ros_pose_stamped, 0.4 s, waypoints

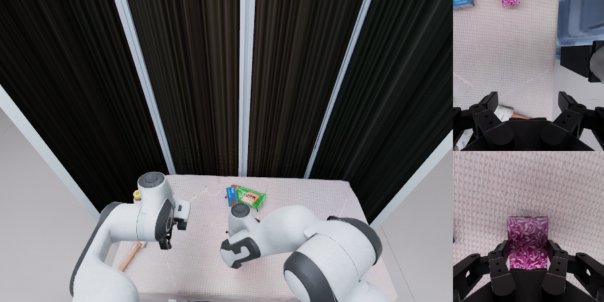R 380 9 62, -2 1 -100, -99 -12 1, 53. L 325 257 309, -1 2 -100, -100 2 1, 85. Camera -64 29 1151, 70 3 -72, 3 -100 -2
right_pose: {position: {x: 0.3803, y: 0.0090, z: 0.0621}, orientation: {x: 0.747, y: -0.665, z: -0.010, w: 0.000}}
right_gripper: {position: 0.0530}
left_pose: {position: {x: 0.3254, y: 0.2575, z: 0.3089}, orientation: {x: -0.700, y: 0.714, z: 0.009, w: 0.002}}
left_gripper: {position: 0.0850}

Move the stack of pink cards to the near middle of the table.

right_pose: {position: {x: 0.3556, y: 0.0327, z: 0.0365}, orientation: {x: 0.719, y: -0.695, z: 0.001, w: -0.003}}
right_gripper: {position: 0.0528}
